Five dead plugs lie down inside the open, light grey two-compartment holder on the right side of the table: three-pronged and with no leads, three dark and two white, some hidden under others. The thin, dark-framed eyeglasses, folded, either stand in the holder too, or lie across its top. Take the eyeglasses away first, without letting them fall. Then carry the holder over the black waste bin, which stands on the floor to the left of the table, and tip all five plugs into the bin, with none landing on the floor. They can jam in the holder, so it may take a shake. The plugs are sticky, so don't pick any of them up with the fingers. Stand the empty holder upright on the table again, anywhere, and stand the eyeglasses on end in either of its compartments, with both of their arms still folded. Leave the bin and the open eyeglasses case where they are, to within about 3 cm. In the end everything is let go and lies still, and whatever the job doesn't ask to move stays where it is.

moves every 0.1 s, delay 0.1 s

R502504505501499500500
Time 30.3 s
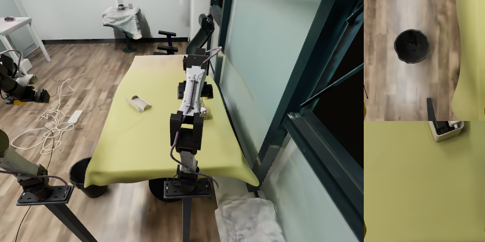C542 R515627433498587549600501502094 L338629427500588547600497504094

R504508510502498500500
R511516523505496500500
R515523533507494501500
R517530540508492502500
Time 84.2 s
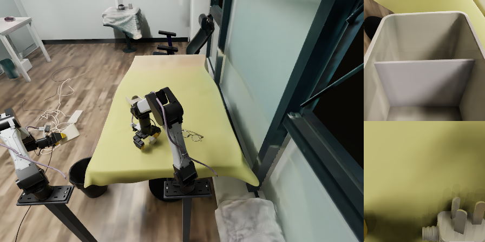C542 R453702429500600499564500577093 L318715464572525564563438453086

R485505474500495499500 L535429497530518532490
R488505477500492499500 L539438495526519530490
R491505479500492499500 L543446492523520530490
R495505485500494499500 L549457489518521529490
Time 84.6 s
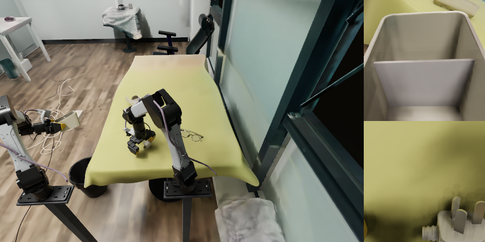C542 R448702422500600499559500581093 L327691464575530559566469432086

R498505489500495499500 L553465487514522530490
R502504498500497499500 L559475484509522530490
R505504503 L563482481504523530490
R514497501505498507500 L567491478498523529490
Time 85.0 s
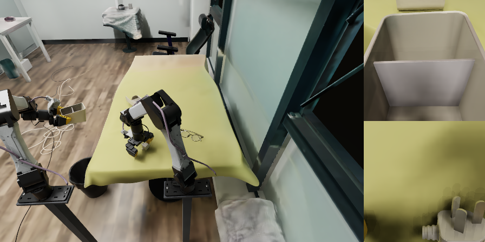C542 R447702420500600500556500583093 L348672460577547544550499414086

R522489498509498514500 L568498477495522530490
R531483496513498520500 L567500479493522531490
R531484496515498524500 L566497481493521531490
R529495500515497525500 L563496484495521532490
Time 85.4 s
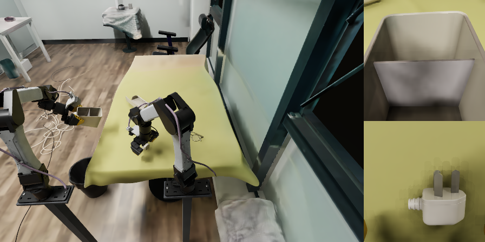C542 R453696420480597515557499582093 L371669451571567521527501404086

R525505504515496525500 L561497485496520532490
R522512508514495526500 L557502486499520533490
R520515506513493526500 L555510488500521534490
R517514504512492525500 L551526488501522536490
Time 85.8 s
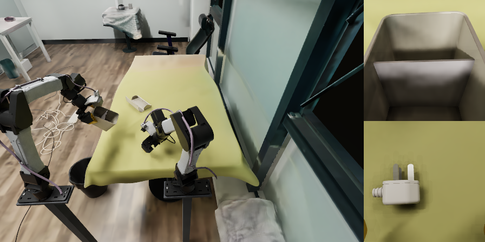C542 R462694427452579539559497580093 L396662443551586502497504400086

R512513500511491524500 L549535489504524538490
R506514495506491518500 L545537491507526538490
R503518488499492513500 L543536493510527538490
R500514487497493507500 L535536499511522533490
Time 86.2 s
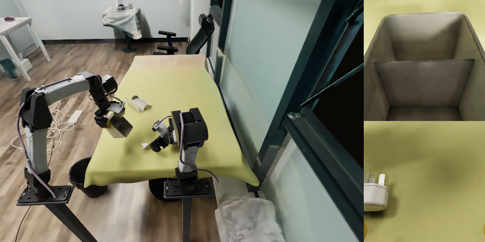C542 R467695432432555549557497582093 L418668434514599495463500407086

R499512489496495504500 L528537503511518529490
R499511491497497501500 L518534506510512523490
R501512492496498500500 L513532508509507519490
R502513493496499499500 L507526508507504515490
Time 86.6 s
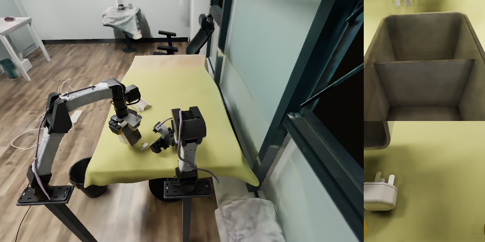C542 R466694431429552547554499584093 L429674432496600502448500414086

R502513493496499499500 L503523508505502512490
R503511495497500499500 L501519505504502510490
R502506497 L499517504502501508490
L499517504501501507490
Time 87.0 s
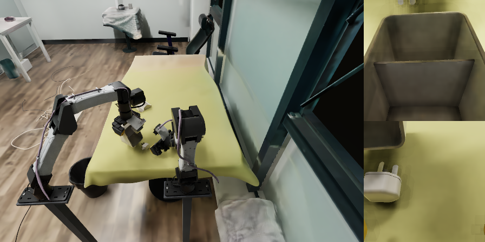C542 R467697429429554545554501584093 L430677433490599507447500415086

L499517503501501507490
L499518503501501507490
L499518503500501507490
L499515502500501506490
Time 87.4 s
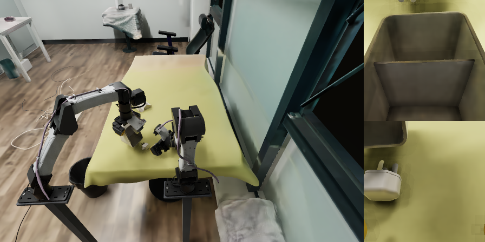C542 R467697429429554545554501584093 L430679434486599508446499416086

L499509501500500503490
hold
hold
hold
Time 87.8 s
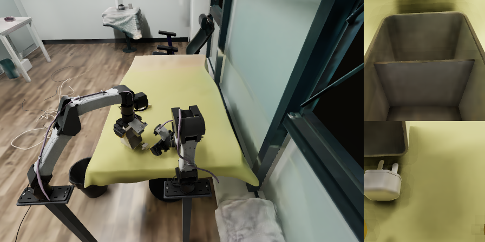C542 R467698429429554545554501584093 L430681434483598508446497416086

hold
R499501502 L503501499501500500490
R497503503 L505504499
R494507505 L506508499501501501490
R490509507499501500500 L507512500
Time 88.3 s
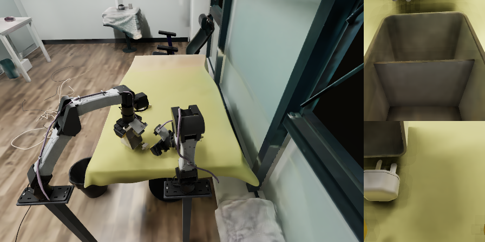C542 R466698429429553545554500584093 L430681434483598508446498416086

R490509507 L505514501
R490505508 L502514501
R492501509 L500510500
R493497511 L498509499
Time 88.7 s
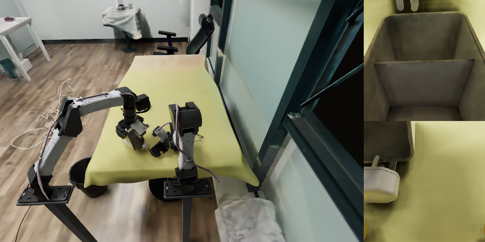C542 R464702429428554544553502585093 L432683434484598510446499416086

R494495512 L497509499
R495494512 L497509498
R496494511 L497509498
R496494510 L497509498
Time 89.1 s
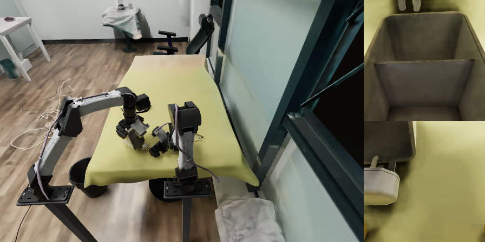C542 R464702429429555544554503584093 L433683434484598510446500416086

R496494510 L497507498
R497495508 L498505499
R498497505 L499504500
R499499502 L499504500
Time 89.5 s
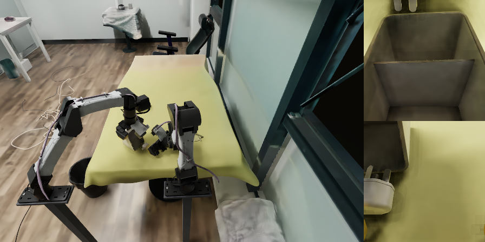C542 R463701432429554546555501584093 L432684434483598510446499416086

L499504500
L499504500
L499504500
L499503500
L499503500
L499503500
L499503499
R499500501501499501500 L501503499
R499499501502498503500 L502503498
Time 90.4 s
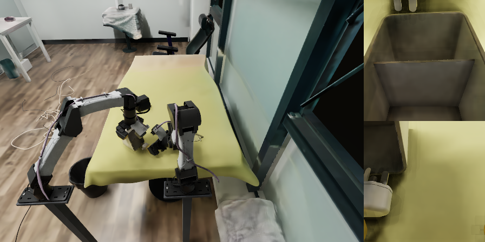C542 R463701432429553546555501583093 L432684434483598510446499416086

R497500500502495505500 L505503497
R496500499502492507500 L508502496
R496500498502490508500 L511502495
R496498499504490508500 L513502493
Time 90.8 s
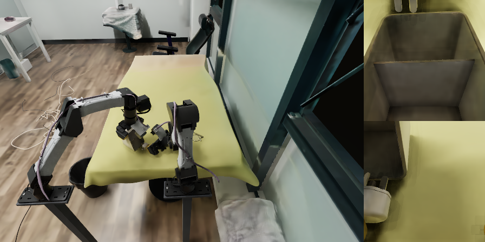C542 R461701434425549545552501586093 L432684434481598510446498416086

R496497497504491507500 L514502493
R497498496502492506500 L516502492
R499498496501494504500 L516503492
R500498497501496503500 L516503492498500497490
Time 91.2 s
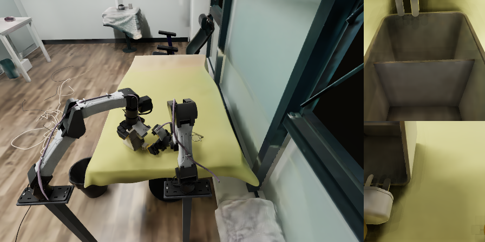C542 R460701434420543541546502589093 L433684433479597511446498416086

R501498497501497502500 L515503492498500497490
R502499497 L514504493497500496490
R502499498 L514504493497501496490
R501500498 L513504493497501496490
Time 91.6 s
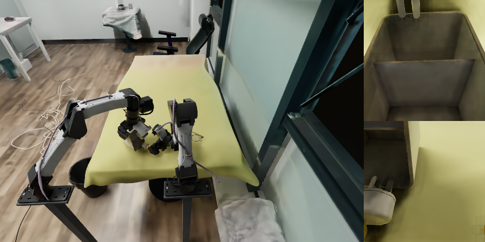C542 R460700434418541540545502589093 L434684433478597512447498415086

R501500498 L513504493497501496490
R501501498 L513504493497501496490
L513504493497501496490
L513504493497501496490
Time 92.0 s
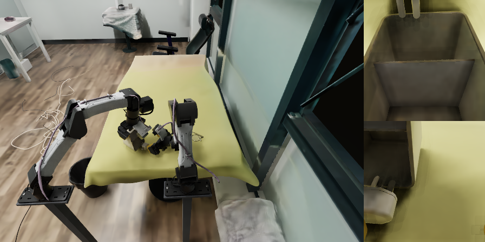C542 R460700434418541539544501590093 L434684433478597512447498415086

L513504493497501496490
L513504493497501496490
L513504493497501496490
L513504493497501496490
R501501501 L513504493497501496490
R501502502 L513504493497501496490
R499501504 L513504493497501496490
R496500505 L513504493497501496490
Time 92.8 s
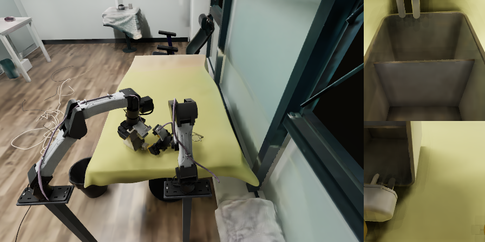C542 R460701433418541539544502590093 L434684433478597512447498415086

R493499507 L513504493497501496490
R491499507 L513504493497501496490
R493499506 L513504493497501496490
R492498507 L513504493497501496490
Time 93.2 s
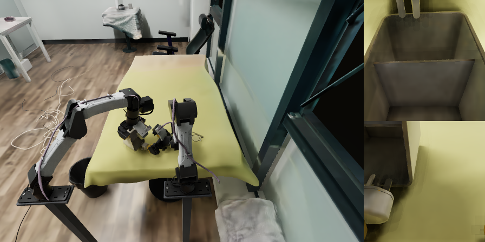C542 R460701434418542538543503590093 L434684433478597512447498415086

R491498509 L513504493497501496490
R492498508 L513504493497501496490
R493498508 L513504493497501496490
R492498509 L513504493497501496490
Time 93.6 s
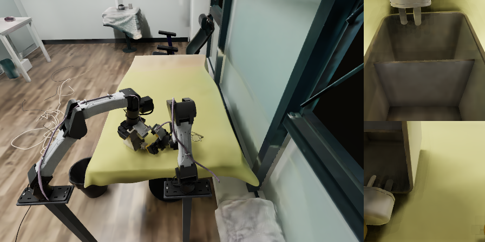C542 R458701435417541538543503590093 L434684433478597512447498415086

R493498509 L513504493497501496490
R495498507 L513504493497501496490
R497498506 L513504493497501496490
R497498505 L513504493497501496490
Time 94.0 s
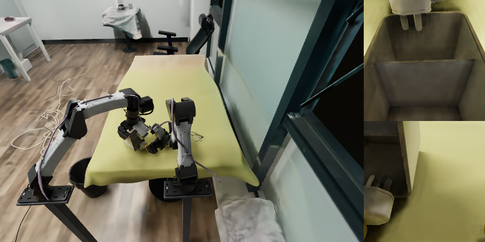C542 R457701436417541538543503590093 L434684433478597512447498415086

R497498505 L513504493497501496490
R497498505 L513504493497501496490
R497499504 L513504493497501496490
R499499503 L513504493497501496490
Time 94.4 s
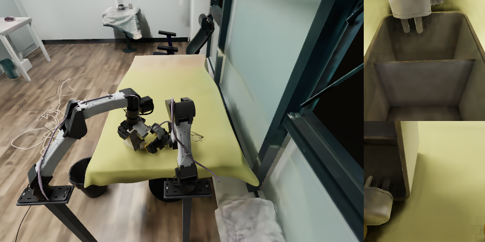C542 R456701437418541539544502590093 L434684433478597512447498415086

L513504493497501496490
L513504493497501496490
L513504493497501496490
L513504493497501496490
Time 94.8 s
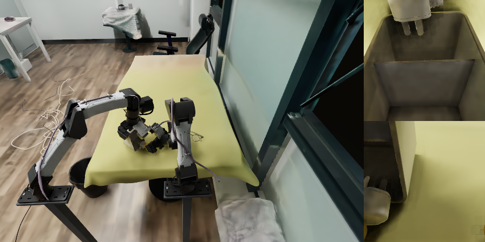C542 R456701437418541540544502590093 L434684433478597512447498415086

L513504493497501496490
R497499501501499501500 L513504493497501496490
R495499502501498502500 L513504493497501496490
R493498503501496503500 L513504493497501496490
R491495504502495503500 L513504493497501496490
R492494504502495503500 L513504492497501496490
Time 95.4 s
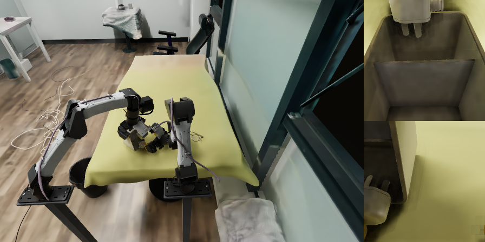C542 R455701437417540539543502590093 L434683434478597512447498415086

R500500500500500500500 L514504492497501495490
R500500500500500500500 L514504492497501495490
L514504492497501495490
L514504491496501495490
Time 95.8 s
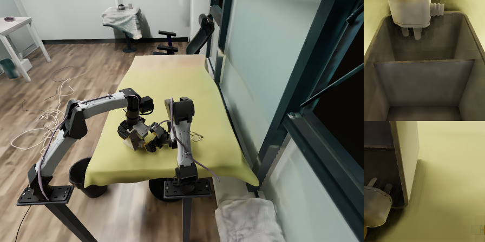C542 R455700438416539537541502591093 L433683434477597512447498416086

R499499500501499500500 L514504491496501495490
R498496501502498501500 L514504492497501495490
R496494502502497502500 L514504492497501495490
R495492503503496503500 L514504492497501495490
R493491504503495504500 L514504491496501495490
R493491504503494504500 L514504491496501495490
R492492504502494504500 L514504492497501495490
R492494500501493504500 L514504492497501495490
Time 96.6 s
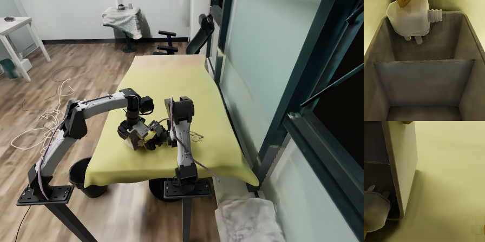C542 R453697441413535536539500592093 L433683434477597512447498416086

R494497497500494503500 L514504492496501495490
R496499495499495502500 L514504491496501495490
R498500494499495501500 L514504492497501495490
R498501494499496501500 L514504492497501495490
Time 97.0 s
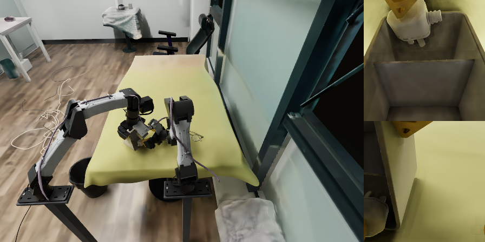C542 R452697441412533534537501593093 L433683434477597512447498416086

R498500495500496501500 L514504491496501495490
R499500495500497501500 L514504491496501495490
R499500496 L514504492497501495490
R500500497 L514504492497501495490
